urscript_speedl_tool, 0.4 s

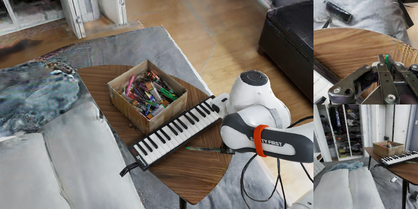R 232 926 556, -6 100 -1, -6 -2 -100, 9. Camera 973, 1 78 63, 100 -1 0

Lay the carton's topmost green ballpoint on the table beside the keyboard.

speedl(in_tool([0.002, 0.000, 0.025, -0.01, 0.00, 0.00]), a=5)
rq_move(255)
